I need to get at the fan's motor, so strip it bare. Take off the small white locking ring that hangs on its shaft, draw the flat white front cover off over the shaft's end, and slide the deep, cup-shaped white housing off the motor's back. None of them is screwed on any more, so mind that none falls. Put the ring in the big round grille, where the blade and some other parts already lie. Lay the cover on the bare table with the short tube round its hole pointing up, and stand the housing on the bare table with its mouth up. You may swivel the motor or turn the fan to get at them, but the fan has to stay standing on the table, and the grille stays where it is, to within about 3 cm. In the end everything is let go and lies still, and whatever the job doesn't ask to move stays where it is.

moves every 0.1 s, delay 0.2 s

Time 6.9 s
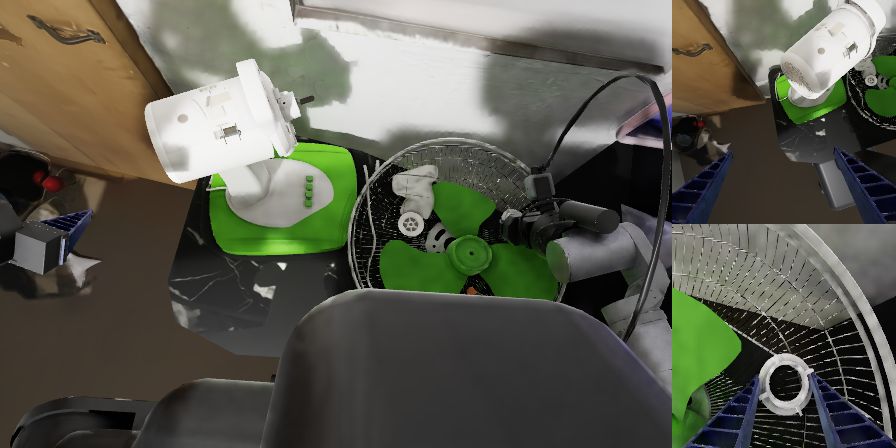C576 R596728308495588547599500510051e606640217 L431603287517584552593504464103e382579217

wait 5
R499500500500500500514
R499500500500500500514
R500501500499500500511
hold
hold
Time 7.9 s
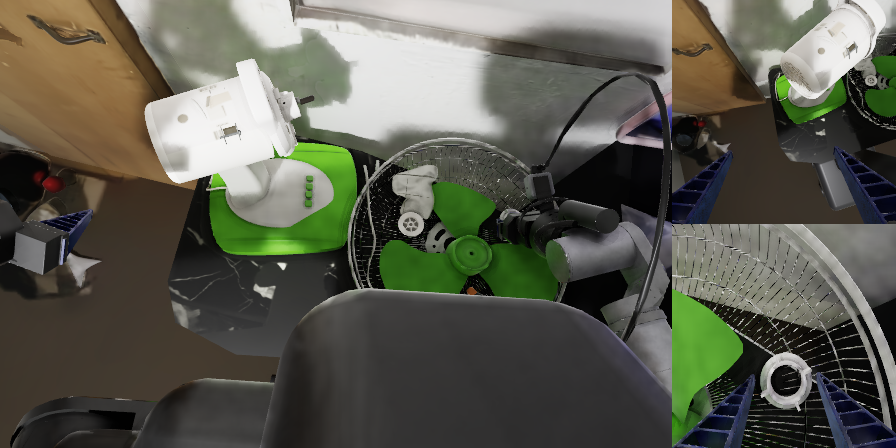C576 R596728309495588547599500511063e606640217 L431603287517584552593504464103e382579217

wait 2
R500483500
R499464501
R501454504501499499482
R500456501501499499482
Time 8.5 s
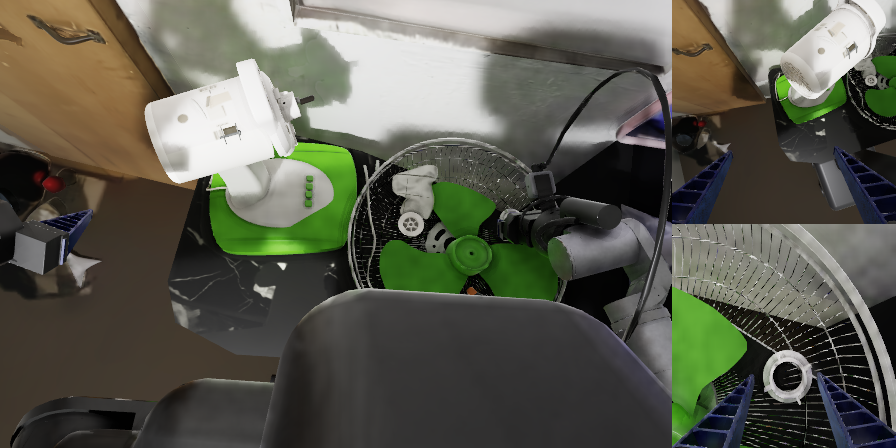C576 R596724308495589546599501510064e607639218 L431603287517584552593504464103e382579217

R501474501501500500490
R500492501
hold
hold
